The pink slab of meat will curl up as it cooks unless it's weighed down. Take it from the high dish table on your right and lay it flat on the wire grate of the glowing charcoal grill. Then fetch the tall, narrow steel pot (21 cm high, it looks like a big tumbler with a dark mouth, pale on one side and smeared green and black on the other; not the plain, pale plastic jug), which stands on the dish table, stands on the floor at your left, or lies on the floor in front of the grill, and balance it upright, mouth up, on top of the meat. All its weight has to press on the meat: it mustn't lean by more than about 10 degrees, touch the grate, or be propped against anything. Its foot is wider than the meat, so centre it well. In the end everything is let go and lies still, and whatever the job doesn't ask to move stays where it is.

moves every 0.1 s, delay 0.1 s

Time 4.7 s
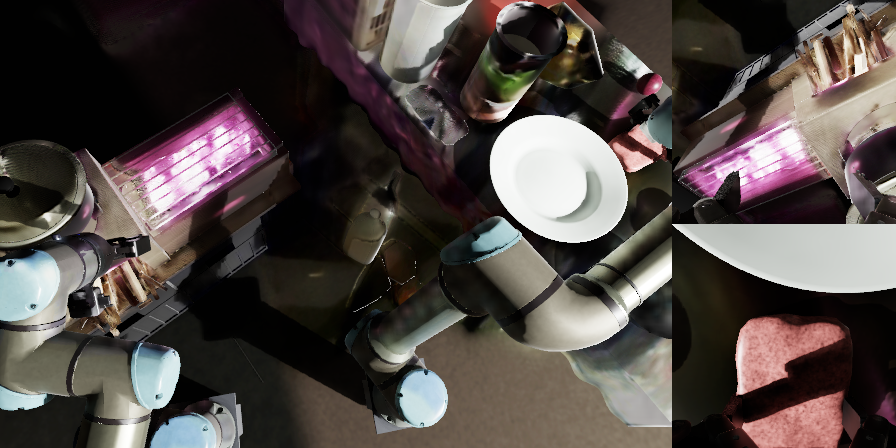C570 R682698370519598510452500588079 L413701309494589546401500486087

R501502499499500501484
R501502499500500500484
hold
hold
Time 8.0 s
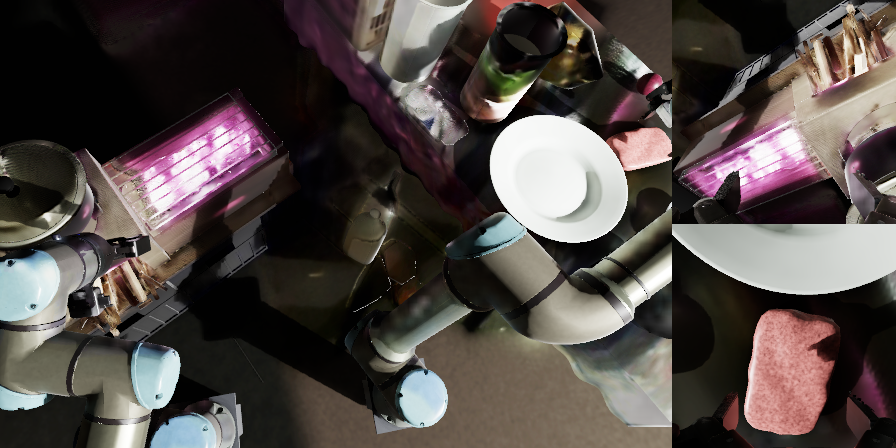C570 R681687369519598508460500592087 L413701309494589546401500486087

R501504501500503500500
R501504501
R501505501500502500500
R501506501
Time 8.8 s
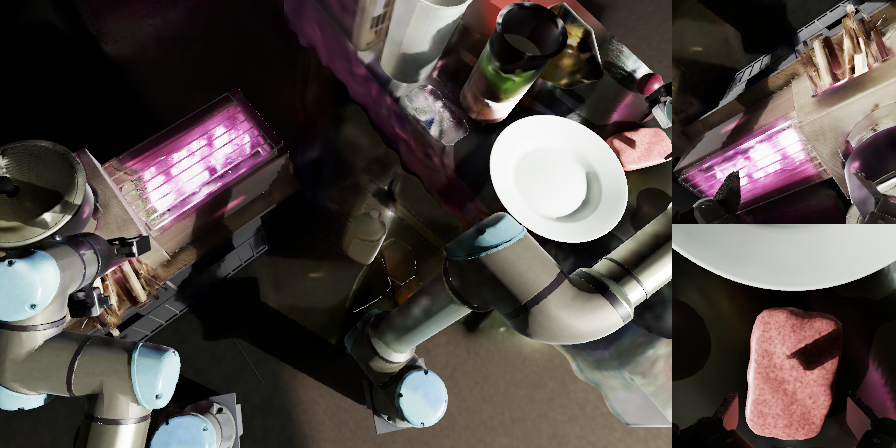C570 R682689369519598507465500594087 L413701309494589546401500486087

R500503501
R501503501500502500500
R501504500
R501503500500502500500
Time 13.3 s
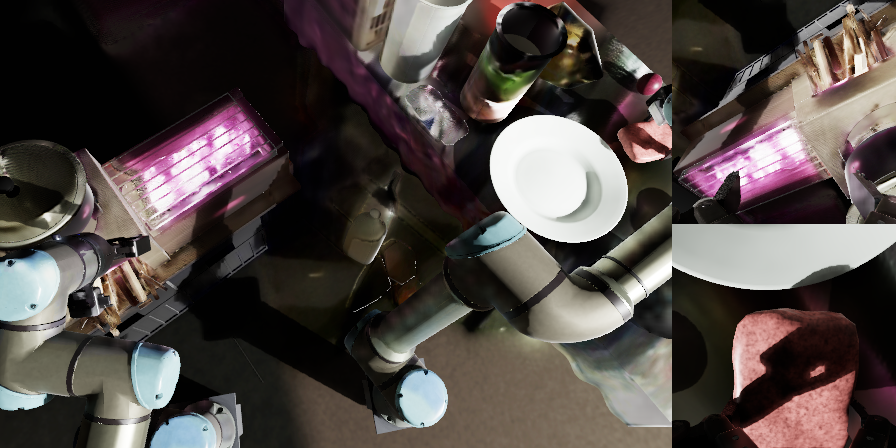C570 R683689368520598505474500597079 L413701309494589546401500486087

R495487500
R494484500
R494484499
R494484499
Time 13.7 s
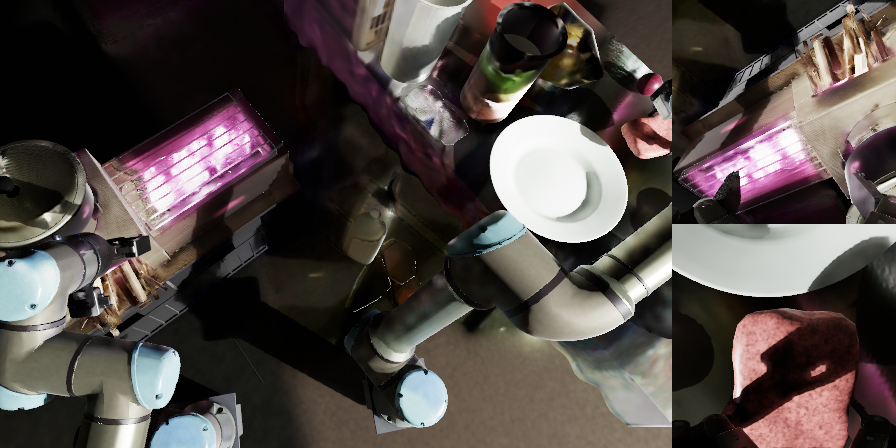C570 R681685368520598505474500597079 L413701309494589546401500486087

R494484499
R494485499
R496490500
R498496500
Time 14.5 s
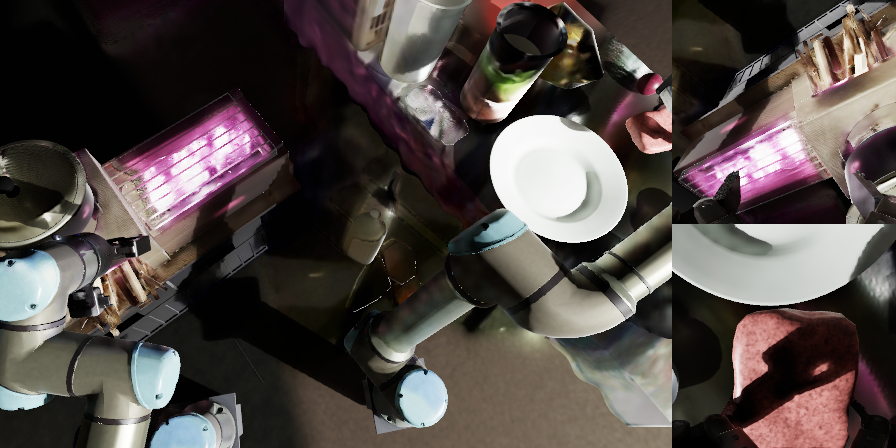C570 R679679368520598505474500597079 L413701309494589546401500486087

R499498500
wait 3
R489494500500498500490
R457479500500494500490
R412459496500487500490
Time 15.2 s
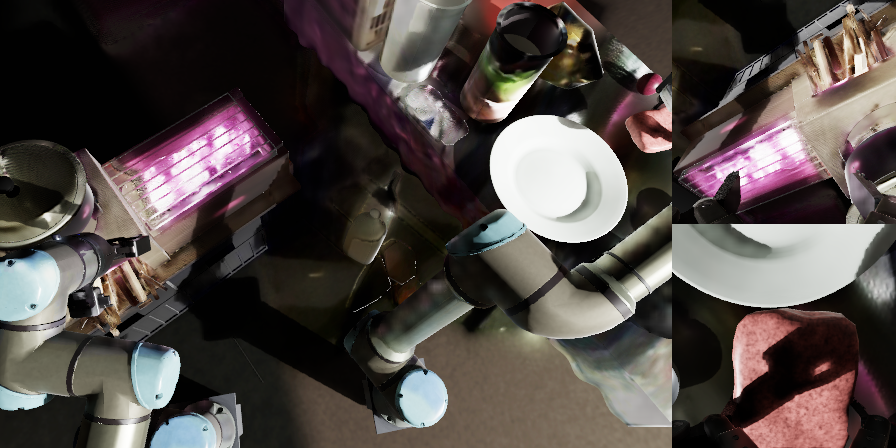C570 R676678368520598506472500596079 L413701309494589546401500486087

R371443486500481500490
R408460487499486500490
R394459474499484501490
R372457454499481501490
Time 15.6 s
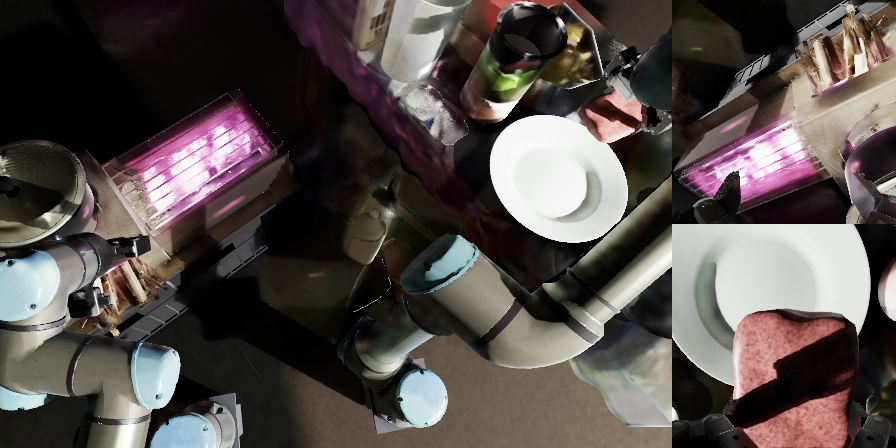C570 R638661363518598508454501589079 L413701309494589546401500486087

R386462458500483501490
R393469444500483500490
R389474428499480500490
R402477435499482500490
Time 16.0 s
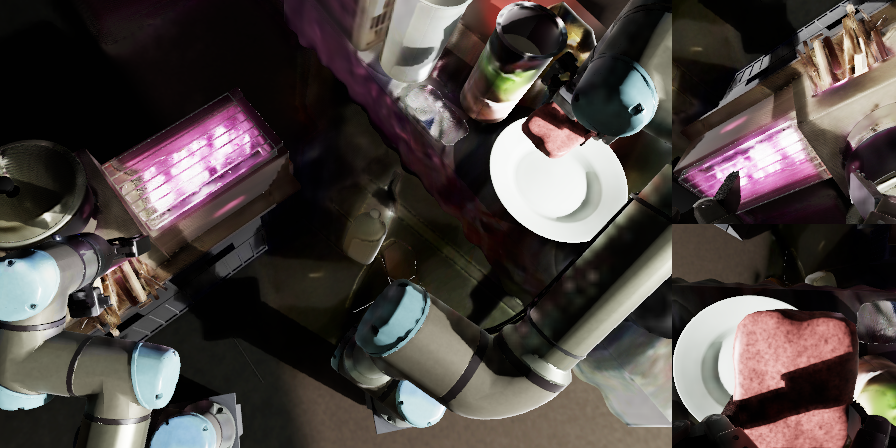C570 R598648345516598512436501577079 L413701309494589546401500486087

R422486434499484500490
R430493430499485501490
R420492414500482500490
R454498445500489500490
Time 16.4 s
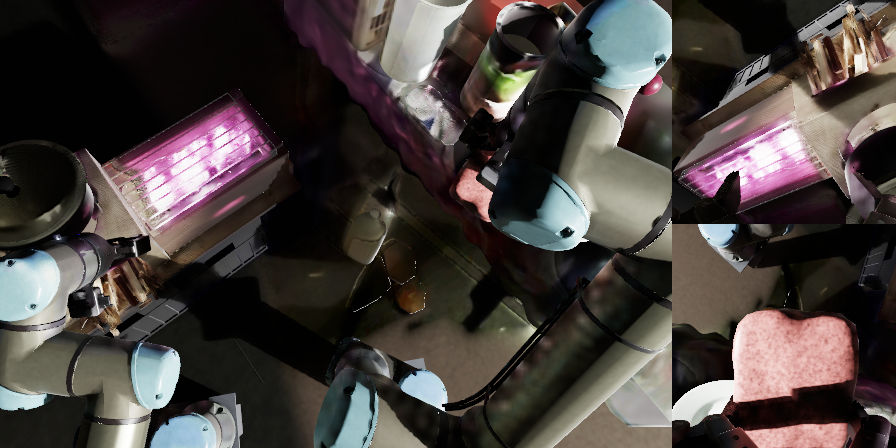C570 R566642316512598515421501561079 L413701309494589546401500486087

R481500476500495500490
R496501495
hold
hold
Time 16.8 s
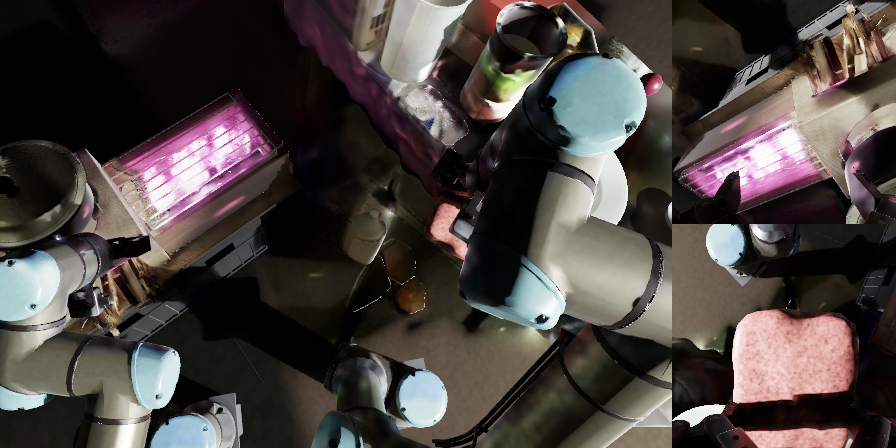C570 R558641306511598516417501555079 L413701309494589546401500486087

hold
R501502507499499500490
R500506524499495500490
R497512551500489500490
R489520577500483500490
R477532599500479500490
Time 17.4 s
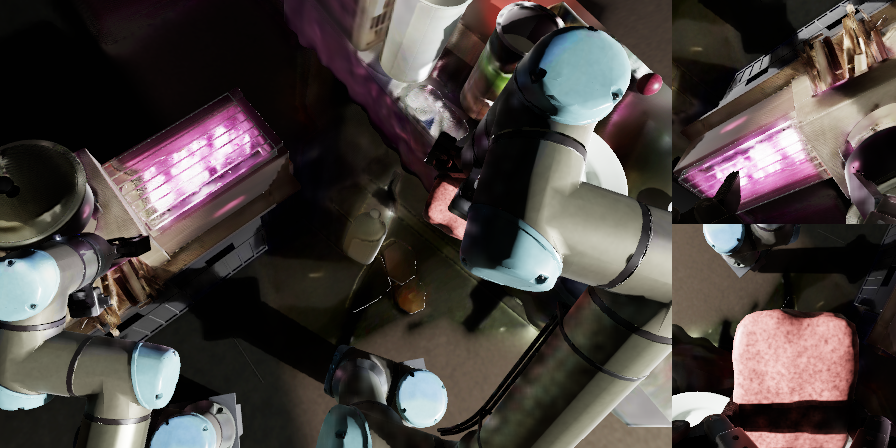C570 R556645322510598517411501545079 L413701309494589546401500486087

R460545614500476500490
R438561622500472501490
R454543579500481501490
R438554575500480500490
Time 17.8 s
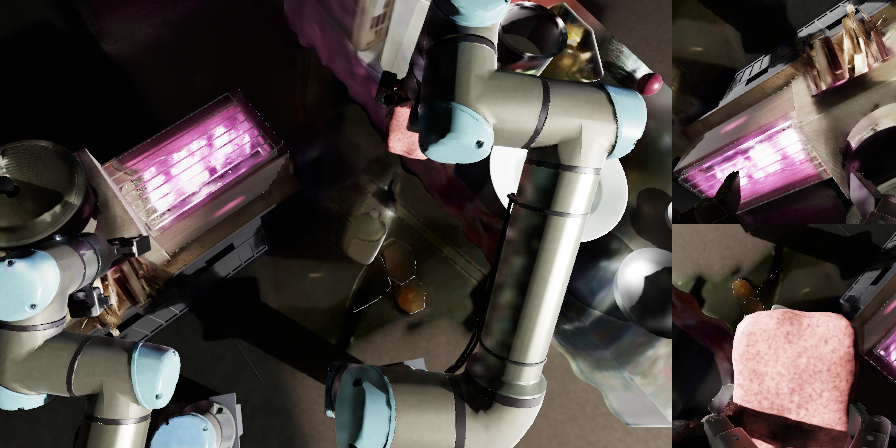C570 R541661358504598519402500519079 L413701309494589546401500486087

R414570579500477500490
R422564568500479500490
R412570555500479500490
R392586548501477500490
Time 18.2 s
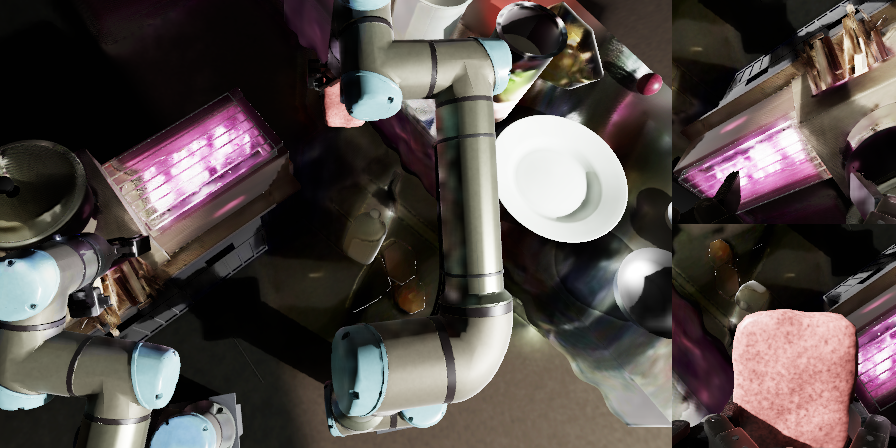C570 R513683383499598520400500492079 L413701309494589546401500486087

R402576540500480500490
R403578523500481500490
R392588512500478500490
R405579508500481500490
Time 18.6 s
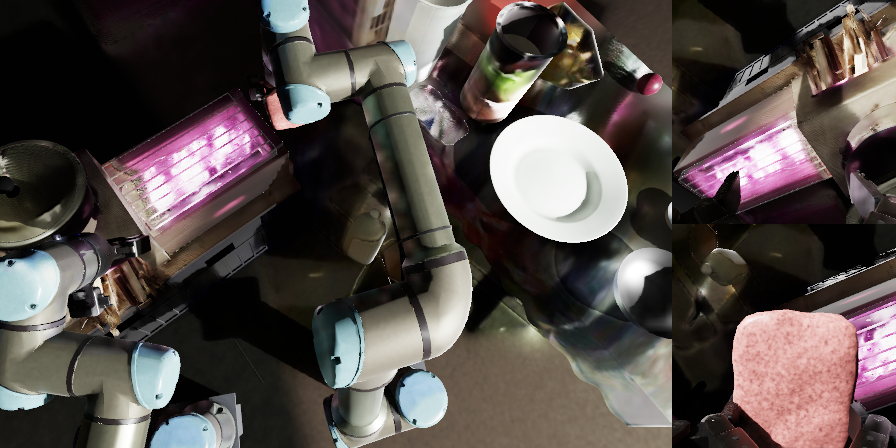C570 R470717395493598519407500463079 L413701309494589546401500486087

R416572495500484500490
R415574487500484500490
R396591477500480500490
R425570478500485500490
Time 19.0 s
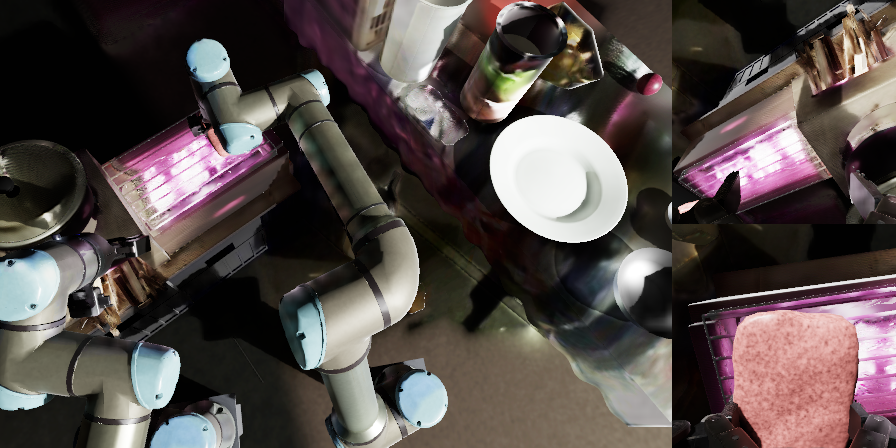C570 R438745391489598517418500443079 L413701309494589546401500486087

R455544483500491500490
R481520492500496500490
R496506498
R500502500
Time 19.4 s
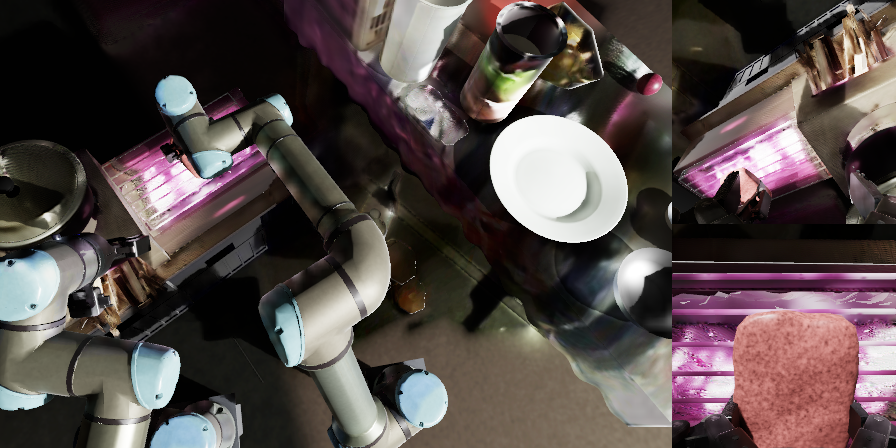C570 R426755387487598517422500437079 L413701309494589546401500486087

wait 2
R500507500
R500513500
R500517500
R500516500
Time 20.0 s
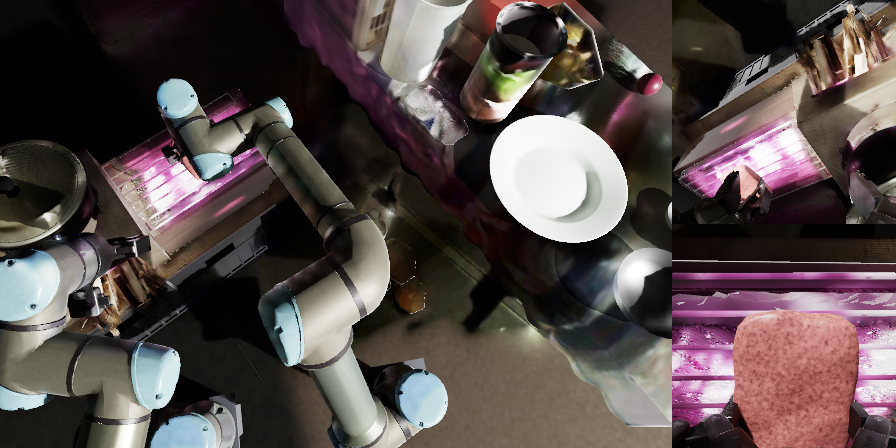C570 R426758387487598517422500437079 L413701309494589546401500486087

R500512500
R500509500
R500507500
R500505500499500500514
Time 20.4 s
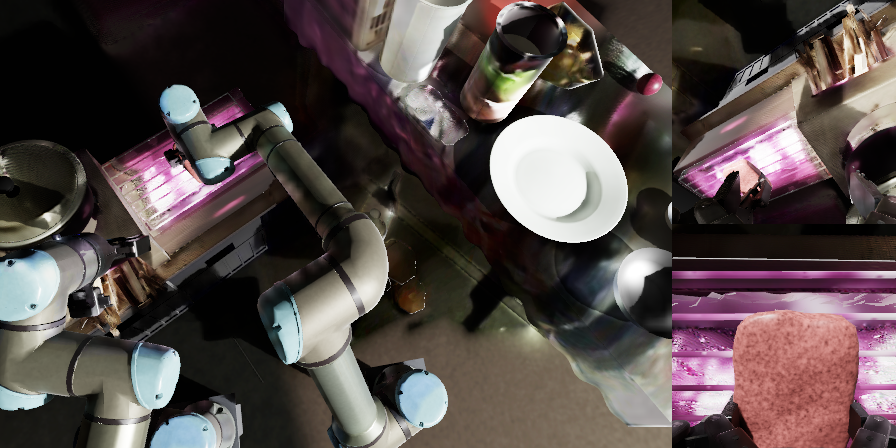C570 R426762387487598517422500437079 L413701309494589546401500486087

R500503500499500500509
R500501500500500500509
hold
hold
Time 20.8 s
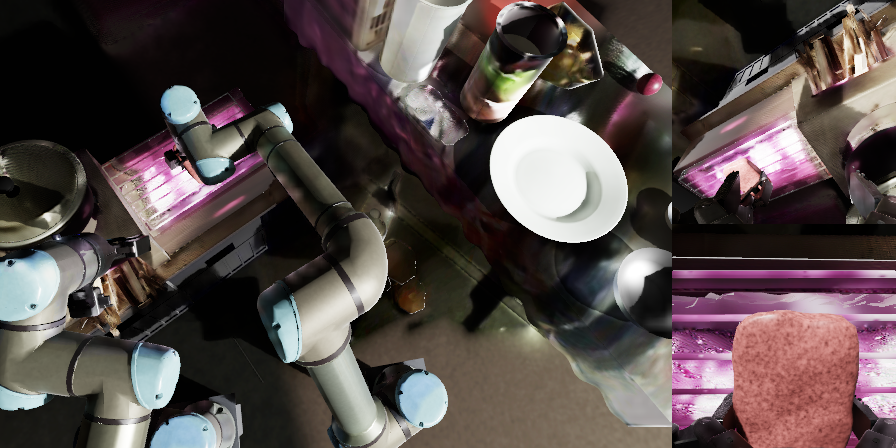C570 R426763387487598516422500437088 L413701309494589546401500486087

hold
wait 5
R500494500
R500488500
R500484500
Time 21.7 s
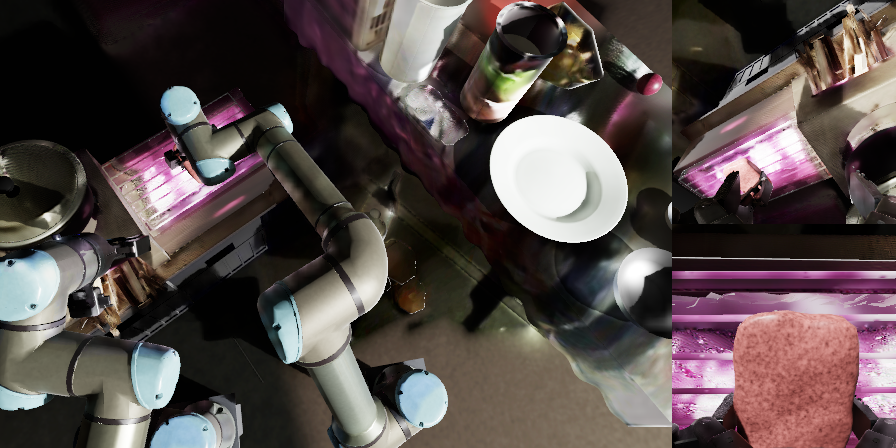C570 R426762387487598516422500437088 L413701309494589546401500486087

R500483500
R500483500
R500483500
R500490500
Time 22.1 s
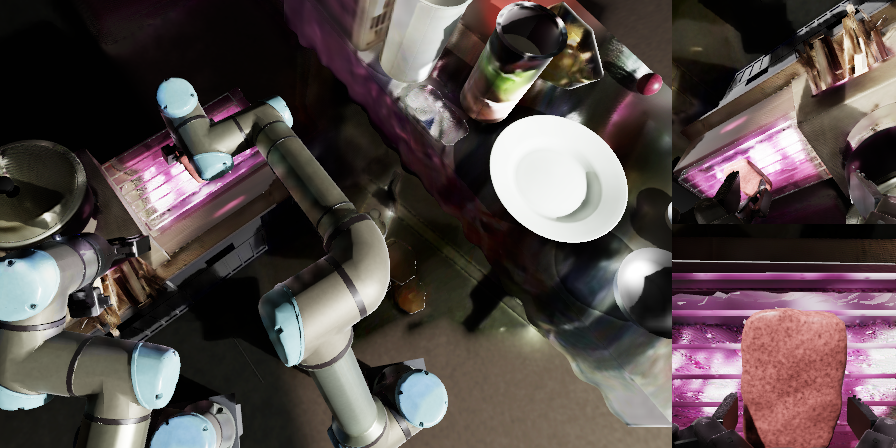C570 R426756387487598517422500437088 L413701309494589546401500486087

R500496500
hold
hold
R511489506500503500500
R541457523501512501500
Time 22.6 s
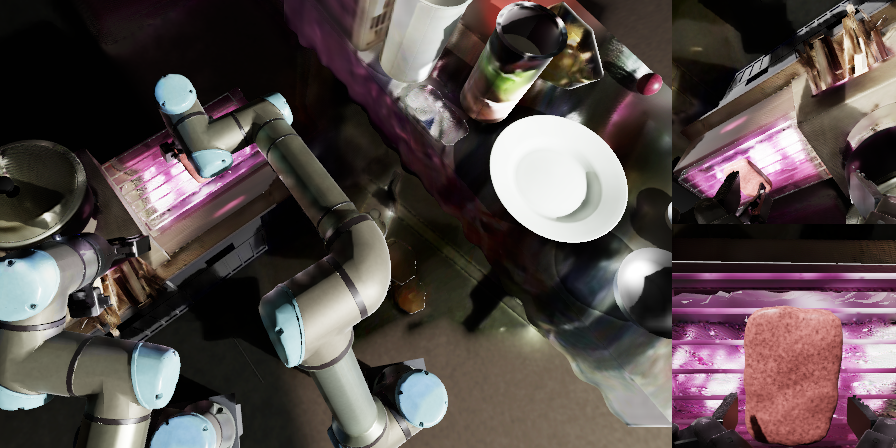C570 R427754387487598517422500437088 L413701309494589546401500486087

R586412542504525502500
R570428533504520501500
R596407530505527502500
R632379520506536502500
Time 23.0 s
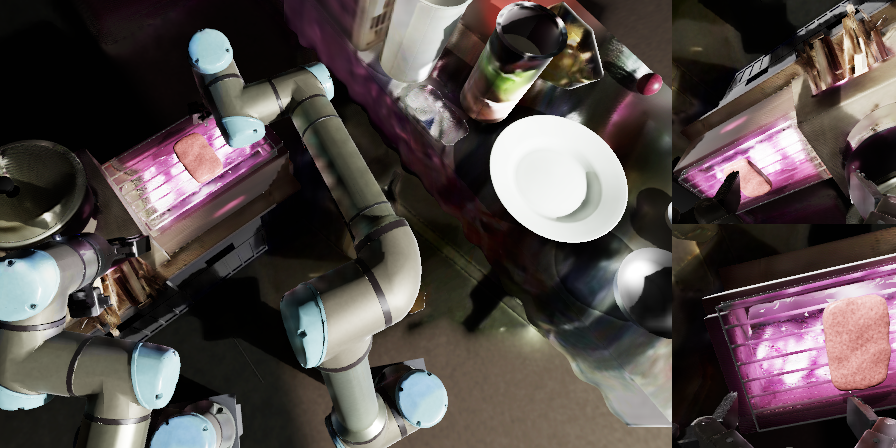C570 R450729398490597523409501457088 L413701309494589546401500486087

R618393517506532503500
R626389493507534502500
R645378467509541503500
R628391469508536502500
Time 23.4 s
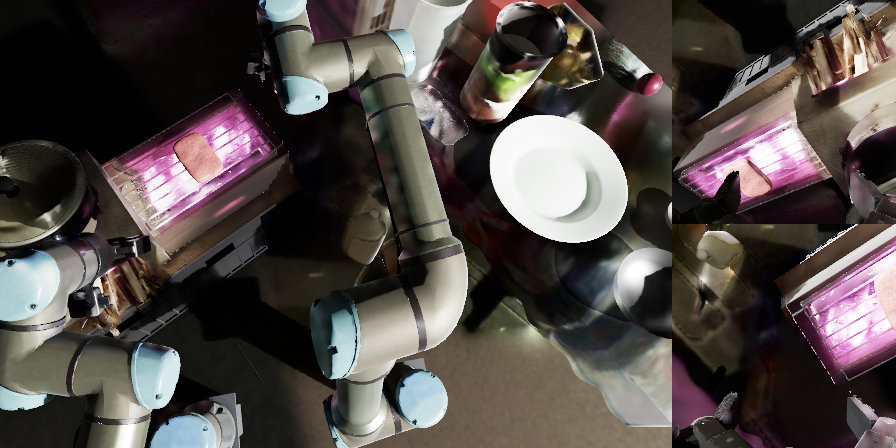C570 R505680400502594535400499509088 L413701309494589546401500486087

R612405447508534503500
R608409427508535503500
R594419434508531502500
R567440435507525501500
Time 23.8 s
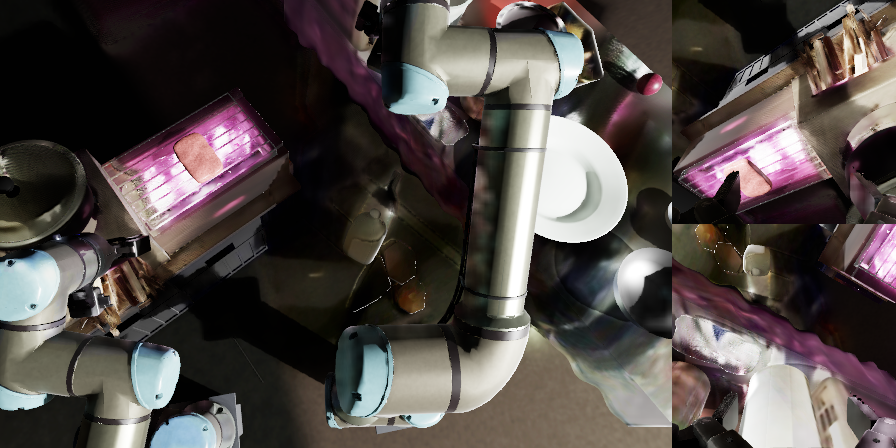C570 R546645377516590542414492550088 L413701309494589546401500486087

R553453439506522501500
R551453437506522501500
R520481472503510501500
R505497494
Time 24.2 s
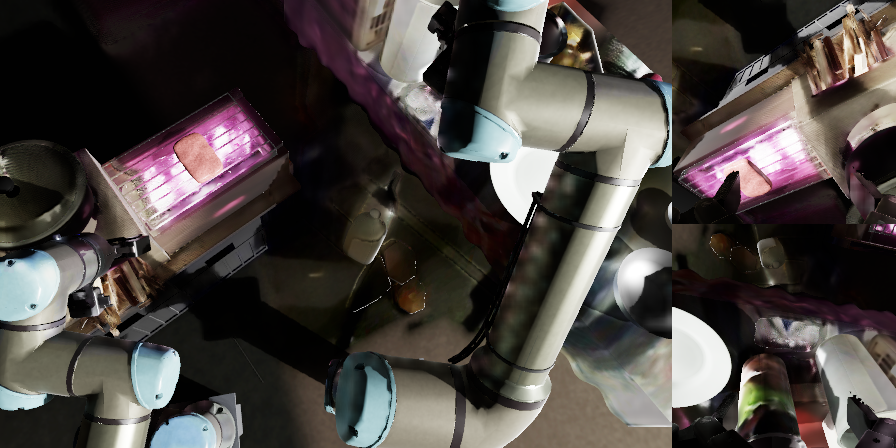C570 R560632360524587542426488566088 L413701309494589546401500486087

hold
hold
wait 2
R511502511499503501500
R542507535498511504500
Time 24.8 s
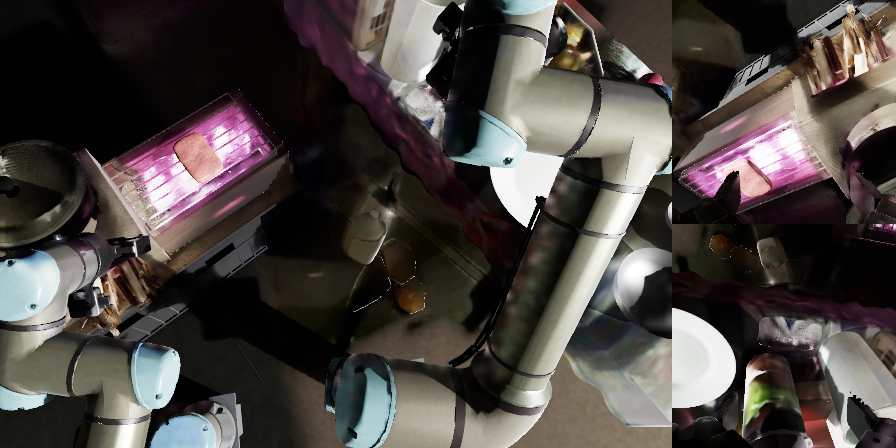C570 R561632360524587542428487568088 L413701309494589546401500486087

R583515559498520508500
R615524567498526511500
R619528556499525511500
R590523535499518508500
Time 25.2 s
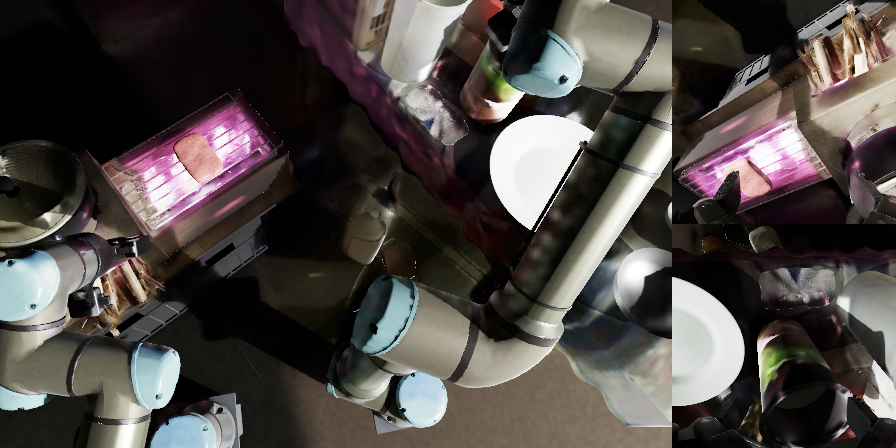C570 R597639382524591533452482586088 L413701309494589546401500486087

R544513515500509504500
R511504503
hold
hold
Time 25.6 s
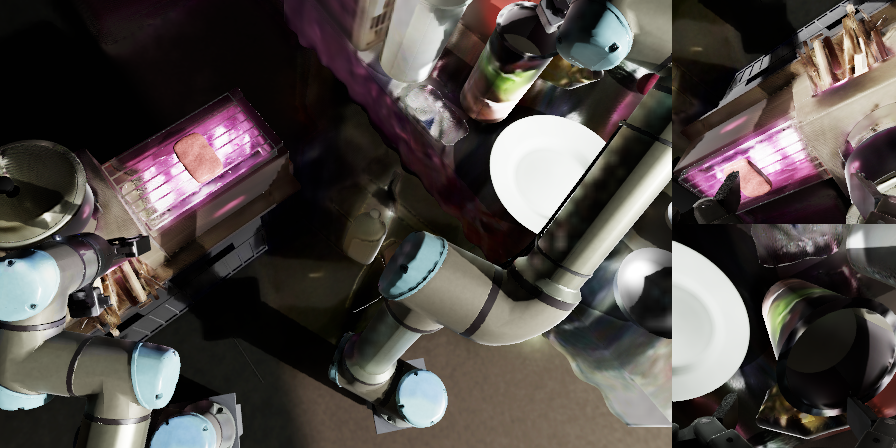C570 R608642386524592531459481589088 L413701309494589546401500486087

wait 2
R500502501
R500509502
R500520502
R499529501
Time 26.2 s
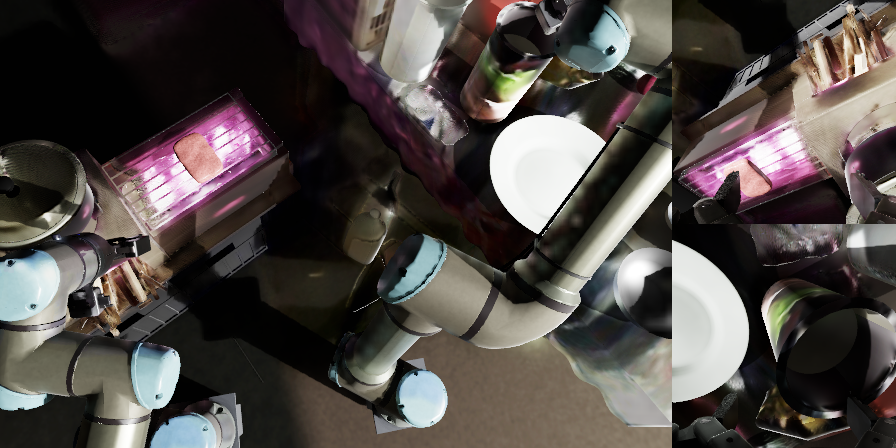C570 R608644386524592531459481589088 L413701309494589546401500486087

R497534500
R497532498
R497523498
R499510498
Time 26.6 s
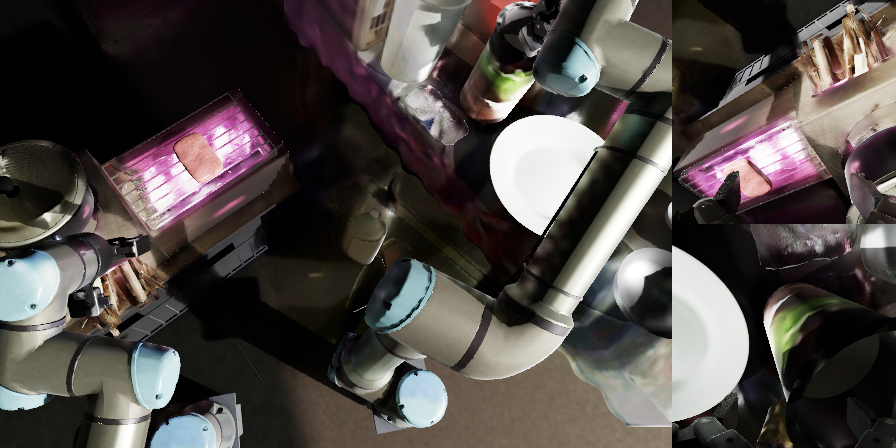C570 R607657386524592531459481589088 L413701309494589546401500486087

R499502500
hold
hold
hold
R499500501499500500482
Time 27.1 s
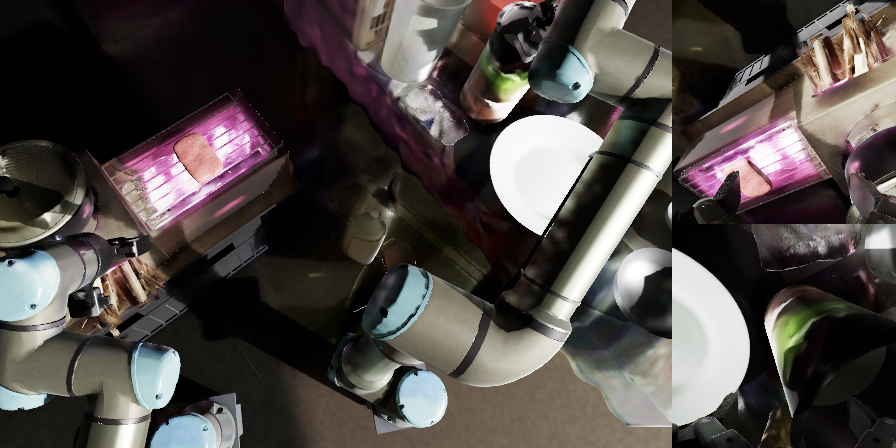C570 R607657386524592531459481589088 L413701309494589546401500486087

R499500501499500500482
R499501502500500500460
R500501501500500500460
R500500500500500500460
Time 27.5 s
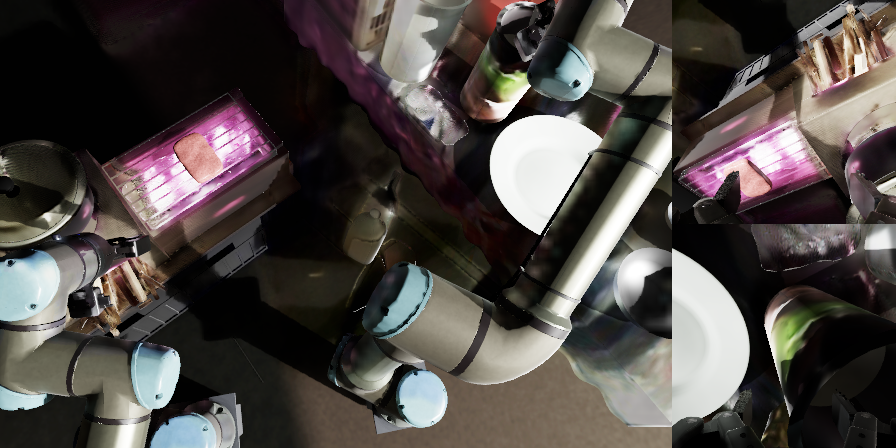C570 R607657386524592530459481589059 L413701309494589546401500486087

R500499500500500500460
R500501500500500500466
R500500500500500500475
R500500500500500500485
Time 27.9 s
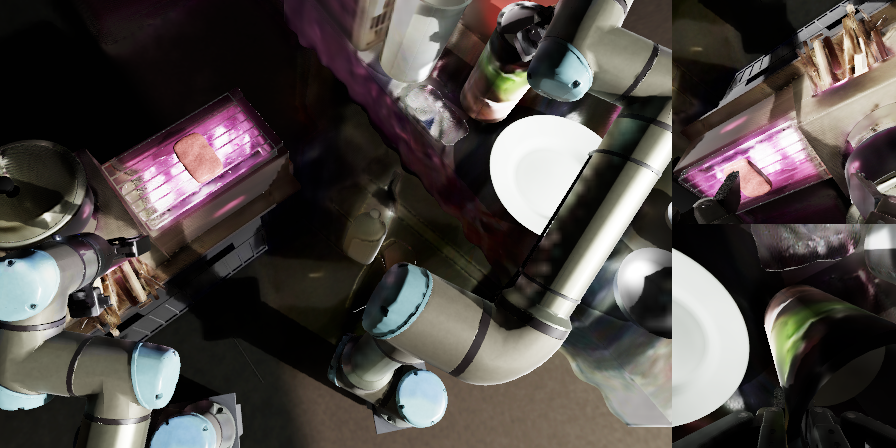C570 R607657386524592531459481589015 L413701309494589546401500486087

R500500500500500500485
R500500501500500500485
hold
hold
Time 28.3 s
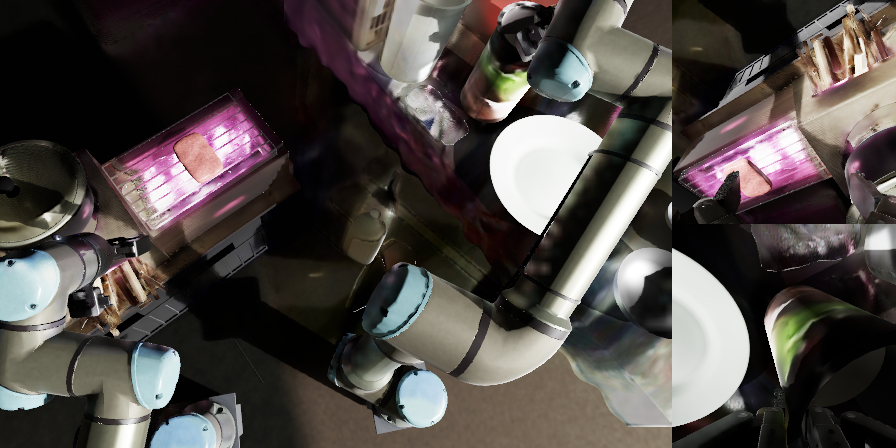C570 R607657386524592531459481589015 L413701309494589546401500486087

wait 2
R500494500
R500488500
R500489500
R500489499500500500488
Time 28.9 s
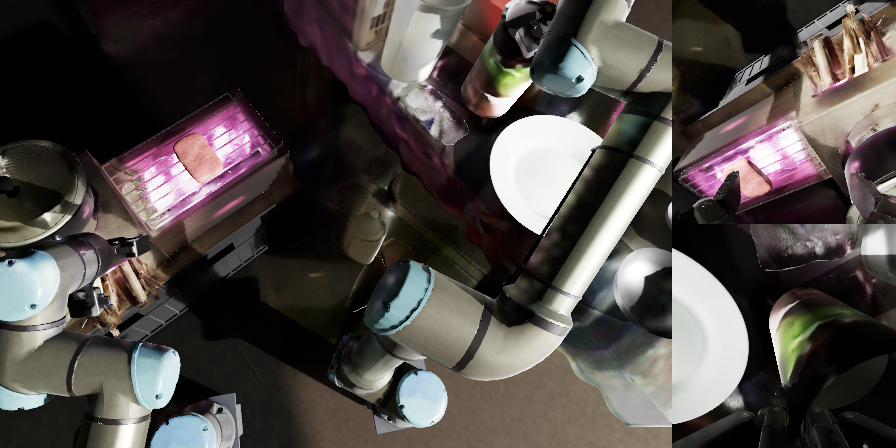C570 R607655387524592530459481589013 L413701309494589546401500486087

R499487498500500500488
R499482498500500500488
R500482498
R500482499
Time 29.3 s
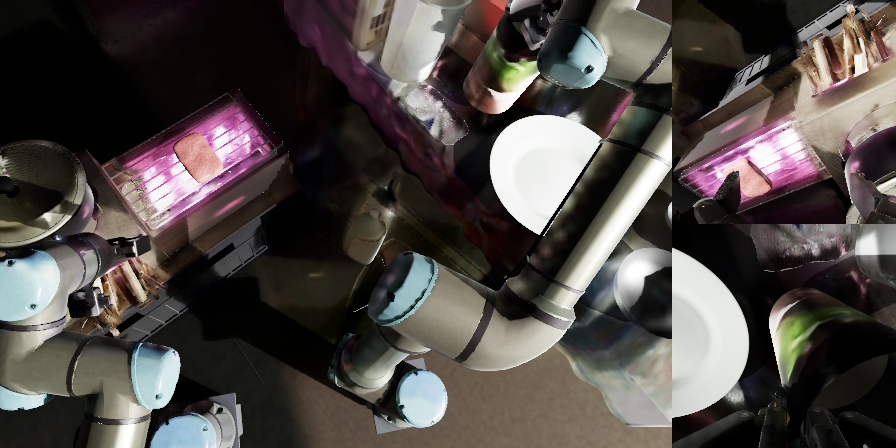C570 R607651386523592530459481589013 L413701309494589546401500486087

R500488499
R499489497
R497489494
R496484493
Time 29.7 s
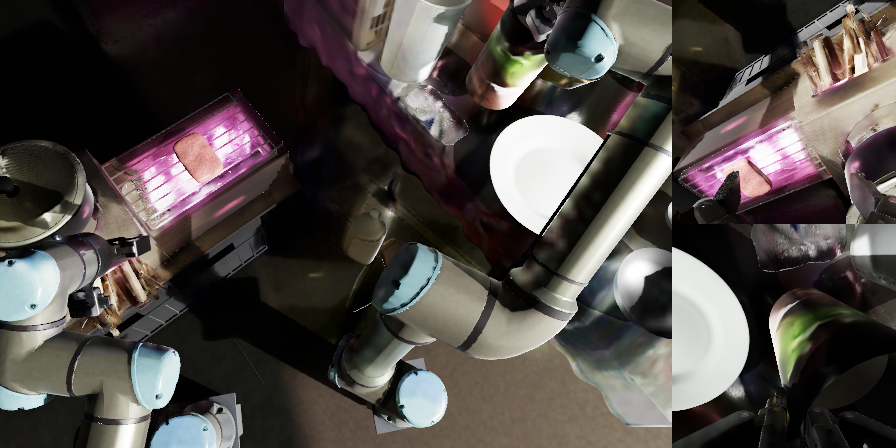C570 R606645385523592530459481589013 L413701309494589546401500486087

R495485493
R495484493
R495484493
R497488495
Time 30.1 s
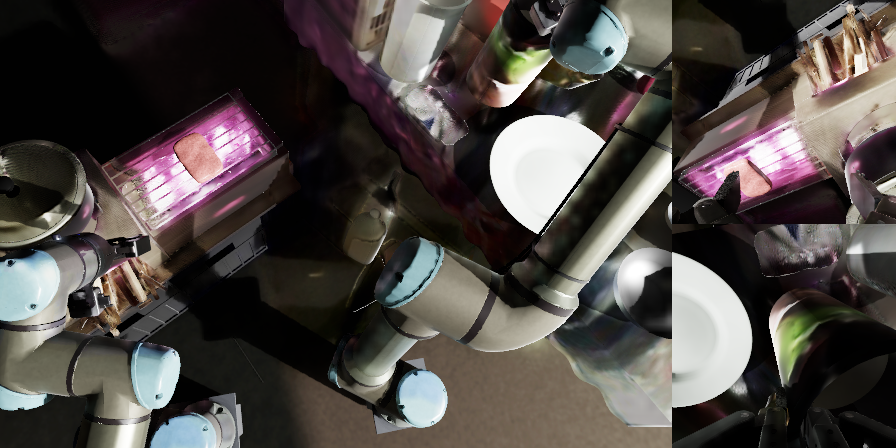C570 R605641383523592530459481589013 L413701309494589546401500486087

R499494497
R500498498
R501498499
R501498499
hold
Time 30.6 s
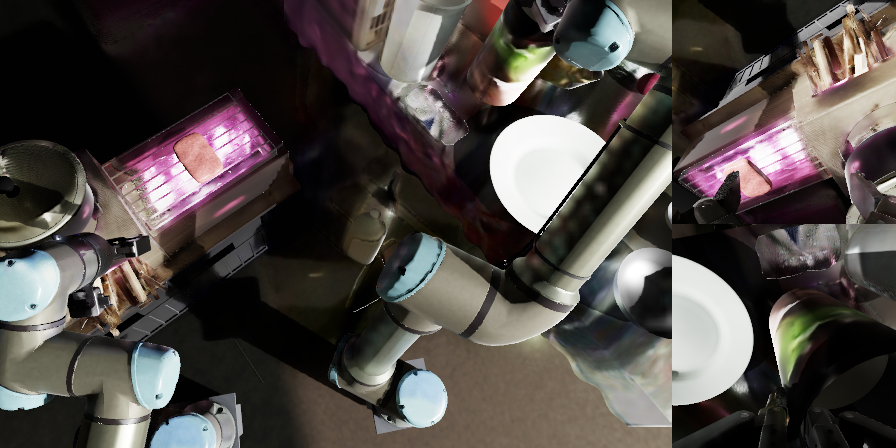C570 R604639382523592530459481589013 L413701309494589546401500486087

hold
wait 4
R495498495500499500490
R491498491500497500490
R488498488500497500490
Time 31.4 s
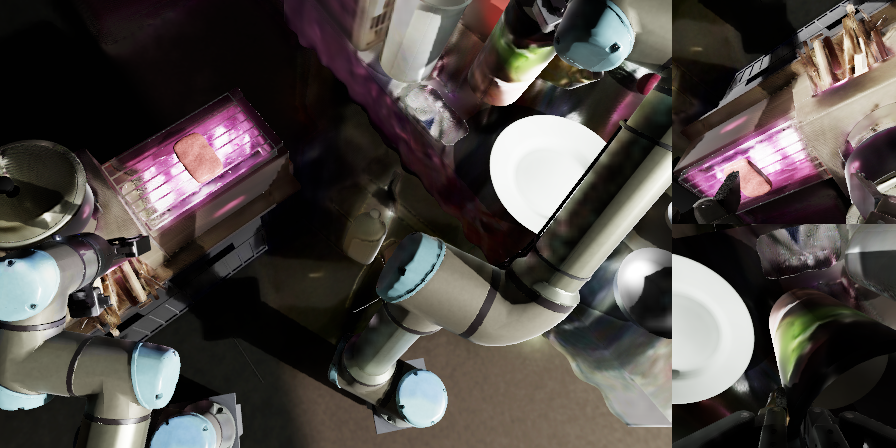C570 R603638381523592530458481589013 L413701309494589546401500486087

R488498489500497500490
R492499493
R492499493500498500490
R491499492500497500490
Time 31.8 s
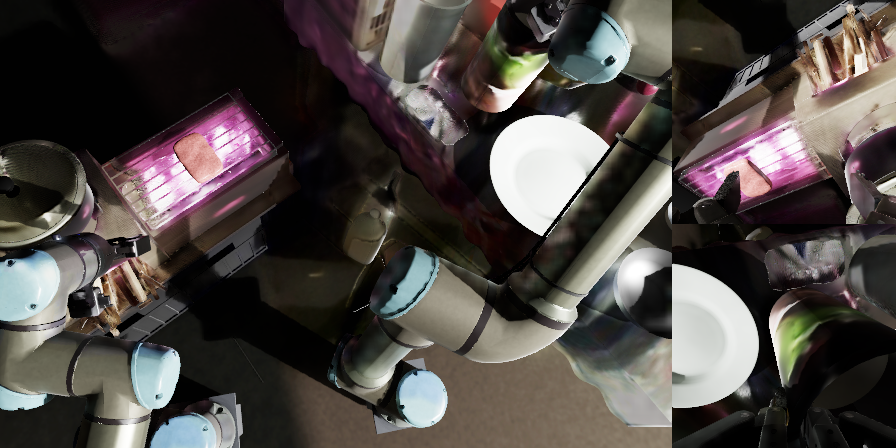C570 R600638377523592531456481588013 L413701309494589546401500486087

R488498489501497500490
R488498489501497500490
R488498489500497500490
R488498489500496500490
